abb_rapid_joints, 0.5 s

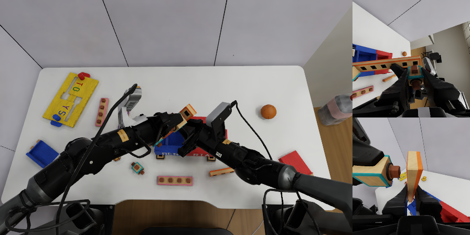R joints 54 81 -34 5 -32 16, 254 20 264, 61 77 -19, 69 -63 -35, 15. L joints -45 62 -50 -33 21 -38, 228 33 336, 49 -76 -43, 3 -48 88, 31. Camera 12 8 854, 40 3 -92, 0 -100 -4
T_ROB_R: MoveAbsJ [53.9,81.1,-33.9,4.8,-32.1,15.6], vmax, fine, tool0;
T_ROB_R: g_MoveTo 15.4;
T_ROB_L: MoveAbsJ [-44.6,62.2,-50.1,-33.1,20.8,-38.0], vmax, fine, tool0;
T_ROB_L: g_MoveTo 31.0;

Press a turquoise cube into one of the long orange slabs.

T_ROB_R: MoveAbsJ [55.7,81.8,-33.4,7.5,-33.8,13.7], vmax, fine, tool0;
T_ROB_R: g_MoveTo 0.0;
T_ROB_L: MoveAbsJ [-44.5,62.3,-50.2,-33.5,20.4,-37.7], vmax, fine, tool0;
T_ROB_L: g_MoveTo 0.0;
